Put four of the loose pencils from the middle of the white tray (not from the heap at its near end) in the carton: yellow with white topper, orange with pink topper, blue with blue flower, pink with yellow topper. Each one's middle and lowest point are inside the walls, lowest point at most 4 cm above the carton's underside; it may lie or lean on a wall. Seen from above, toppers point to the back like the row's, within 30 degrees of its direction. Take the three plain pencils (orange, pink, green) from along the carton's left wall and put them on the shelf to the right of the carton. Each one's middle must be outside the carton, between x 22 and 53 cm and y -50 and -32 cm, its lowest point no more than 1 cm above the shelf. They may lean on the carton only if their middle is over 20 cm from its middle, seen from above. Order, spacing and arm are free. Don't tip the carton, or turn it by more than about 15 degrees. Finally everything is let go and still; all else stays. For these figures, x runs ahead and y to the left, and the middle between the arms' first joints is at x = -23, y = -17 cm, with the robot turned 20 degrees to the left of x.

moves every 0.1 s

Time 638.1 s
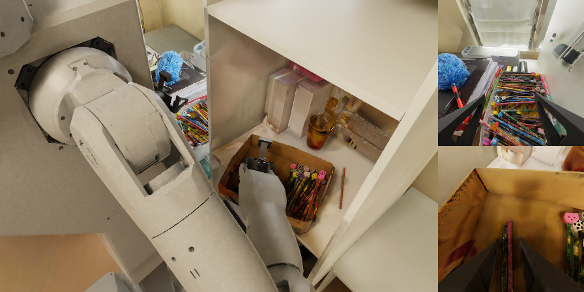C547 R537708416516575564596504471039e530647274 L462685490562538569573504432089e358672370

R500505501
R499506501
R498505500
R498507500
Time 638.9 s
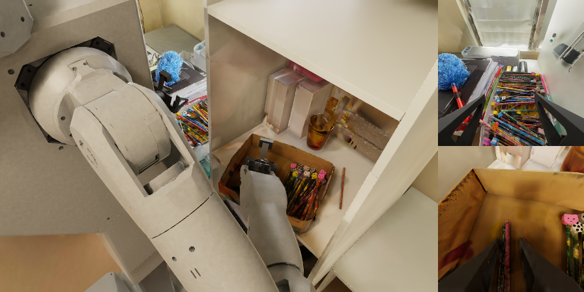C547 R538709417517573566596504471039e530647274 L462685490562538569573504432089e358672370

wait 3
R499501500
R500500500500500500461
R499501499500500500461
R500501499499500500476
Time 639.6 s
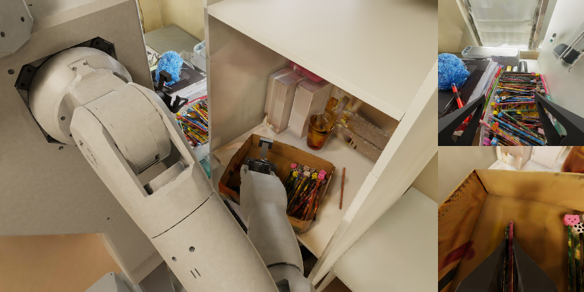C547 R538708417516573566596504472013e530647274 L462685490562538569573504432089e358672370

R500501499499500500488
R500501499499500500488
R500500499500500500488
R500491499
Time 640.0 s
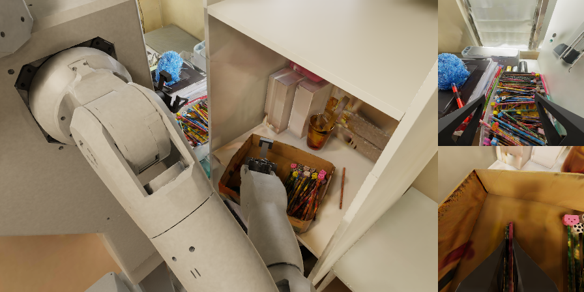C547 R538708417516573566596504472013e530647274 L462685490562538569573504432089e358672370

R500482499
R499468500
R498456502
R499452502
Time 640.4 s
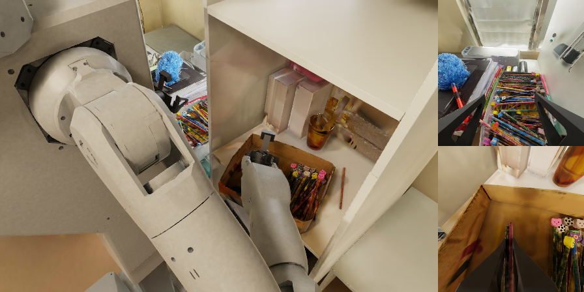C547 R539698416517574565596504471013e532645273 L462685490562538569573504432089e358672370

R498454501
R498471501
R498487502e507493500
R498497502
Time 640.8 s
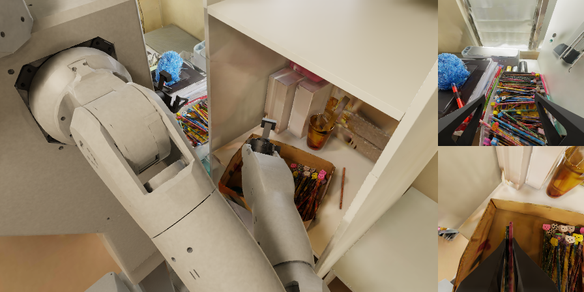C547 R537688416516574565596504472013e534642273 L462685490562538569573504432089e358672370

hold
R501496502
R501496502
R500497501
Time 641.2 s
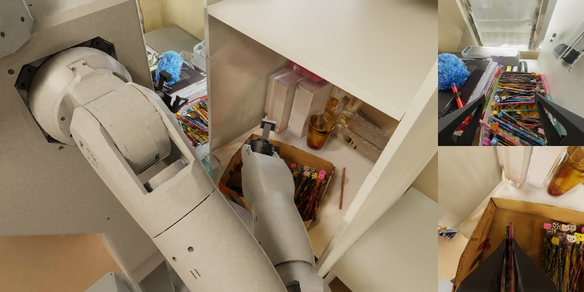C547 R538688416516574565596504472013e535641272 L462685490562538569573504432089e358672370

hold
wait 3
R500499501e499502501
R503496505501500498490e498504502
R506492510503499497490e497507505
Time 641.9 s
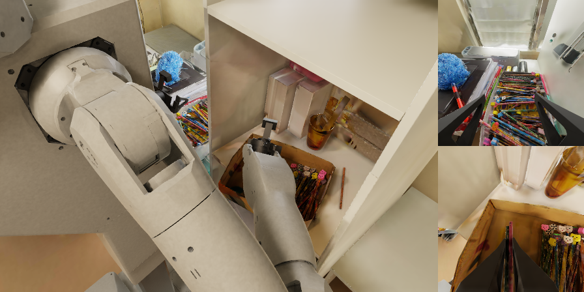C547 R539687417518573566596502472013e535642273 L462685490562538569573504432089e358672370

R509489514505498496490e495509506
R511485518506497495490e493513509
R514484519506498494490e491516511
R516481521506498494490e489519513
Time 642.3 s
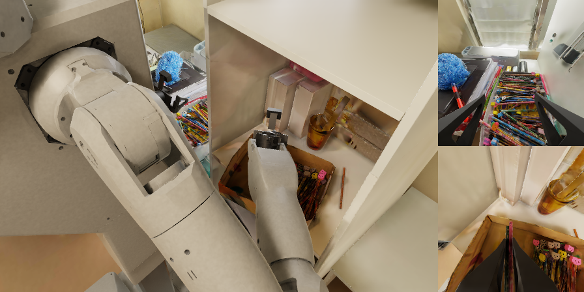C547 R545679424521565573597496475013e533646276 L462685490562538569573504432089e358672370

R518481521506497493490e487521514
R521480520506498492490e486522515
R524480517506499491490e484522516
R525480515505499491490e483523517
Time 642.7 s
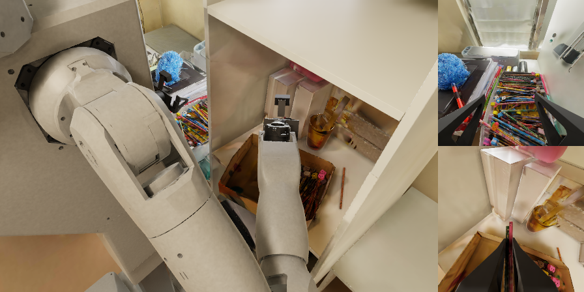C547 R555669432527555579596485478013e528653282 L462685490562538569573504432089e358672370

R528482512504500491490e482523519
R530485508502501491490e480524521
R532487504501502492490e479523521
R534491500499503493490e478523522
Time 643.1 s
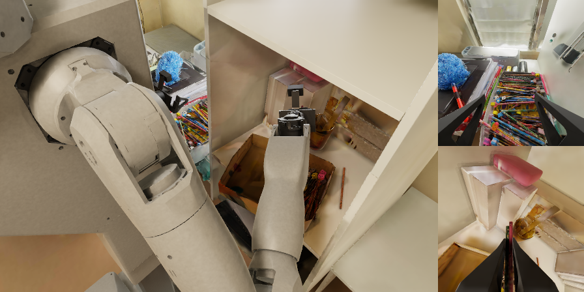C547 R569661434535548581593472476013e521662289 L462685490562538569573504432089e358672370

R535495495498504494490e477522522
R536499490497506494490e476521522
R534504485496507496490e476519522
R532509482495507498490e476518522
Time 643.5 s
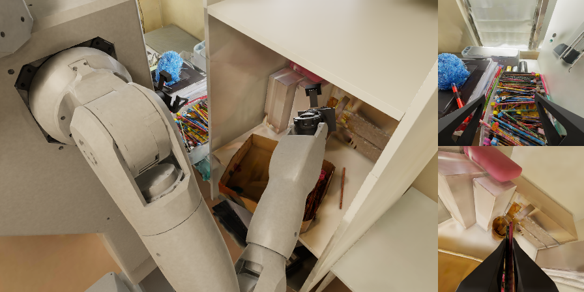C547 R584659430545547576588462471013e513669297 L462685490562538569573504432089e358672370

R531512478494508499490e476517522
R530516475493508500490e476515522
R526519473493508502490e477514521
R523522472493509503490e478512520
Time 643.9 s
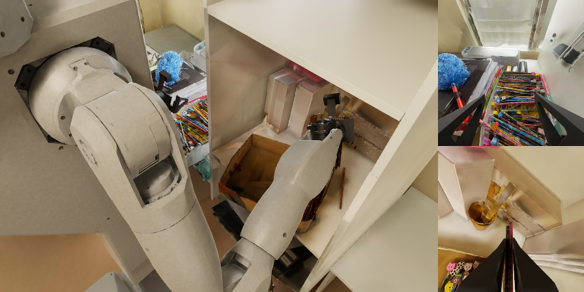C547 R598663419554553565584457466013e505674305 L462685490562538569573504432089e358672370

R519524471493509504490e479511518
R515525472494508505490e480509517
R512524473494508505490e481508515
R509523475495507505490e484507514
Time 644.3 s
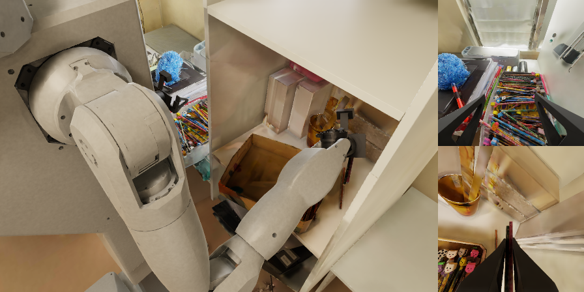C547 R605671408558561554582458461013e499677310 L462685490562538569573504432089e358672370

R505521479496506505490e486506512
R503518483496505504490e488504509
R501515488497503504490e491503507
R500510493499502503490e494502505
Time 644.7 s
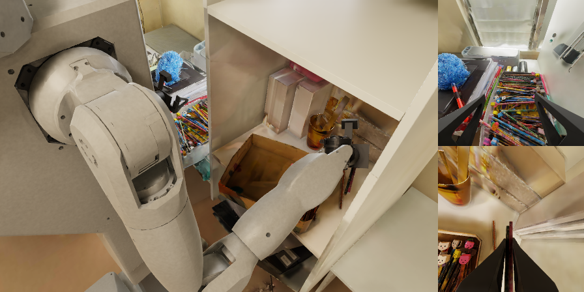C547 R607676402558566548581460458013e495679314 L462685490562538569573504432089e358672370

R500505496e496501502
R499503499
R499503499
R499503499
R499503499
R499503499
R499502499
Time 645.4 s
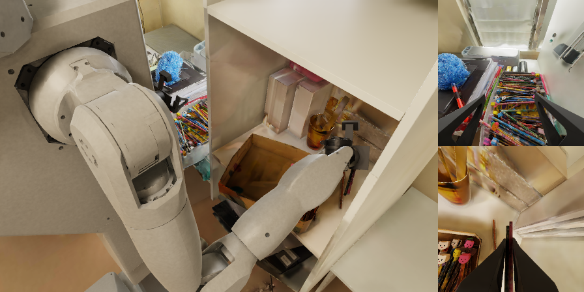C547 R607677401557567548581460458013e495679314 L462685490562538569573504432089e358672370

hold
hold
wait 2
R511509503501502503490
R522519507502505507490
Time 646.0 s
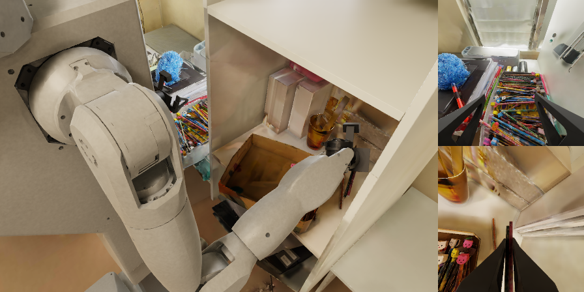C547 R609681401556569546582463456012e495679316 L462685490562538569573504432089e358672370

R524520509502505507490e507501537
R521517512503504506490e503501540
R519523512504503506490
R518524514504502506490
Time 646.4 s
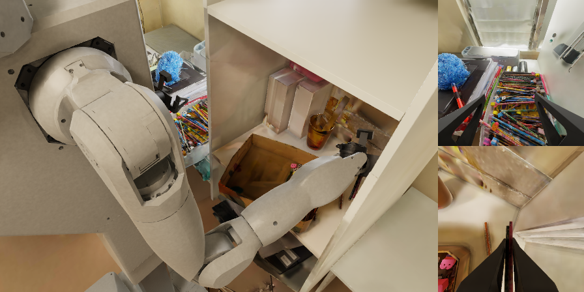C547 R618690404553572545582472450012e497679329 L462685490562538569573504432089e358672370

R516530510502502504490e501498531
R515530506502502502490e498498530
R508528509
R502525511502499502490
